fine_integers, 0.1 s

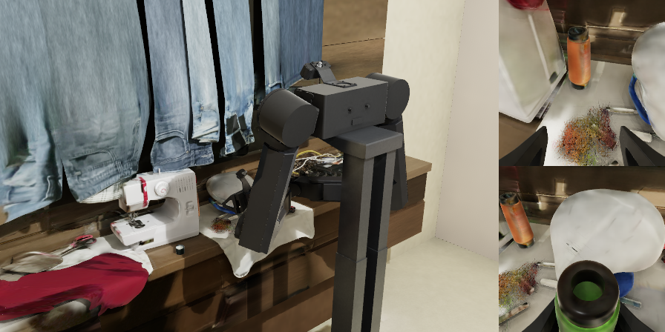R 428 -92 118, 91 25 -33, 27 -96 2, 39. L 435 51 113, 90 24 -37, 25 -97 -1, 56. Camera -986 1161 906, 72 -61 -34, -64 -76 0
42779,-9166,11822,-24236,-3526,-17223,3914,43458,5080,11312,-24636,-3098,-16713,5643

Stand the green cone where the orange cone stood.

42941,-2341,11327,-23984,-3798,-16967,2744,43020,12268,13867,-25643,-303,-17907,5762
